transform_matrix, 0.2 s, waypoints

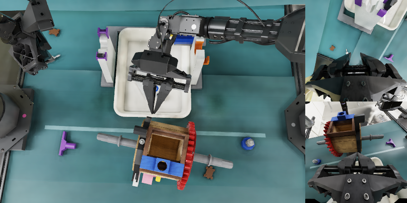R 13 10 131, -82 14 -55, 21 97 -7, 0. L 161 297 135, 17 -33 -93, -91 -41 -2, 33. Camera -176 0 785, 30 2 -95, 3 -100 -1
right matrix: -0.529 0.213 -0.822 0.013 0.177 0.974 0.138 0.010 0.830 -0.073 -0.553 0.131; gripper: 0.000
left matrix: 0.370 -0.914 0.168 0.161 -0.851 -0.406 -0.333 0.297 0.373 -0.020 -0.928 0.135; gripper: 0.033

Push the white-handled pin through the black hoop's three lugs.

right matrix: -0.464 0.196 -0.864 0.025 0.088 0.981 0.175 0.020 0.882 0.005 -0.472 0.113
left matrix: 0.475 -0.871 0.123 0.174 -0.841 -0.491 -0.226 0.353 0.257 0.004 -0.966 0.094; gripper: 0.034
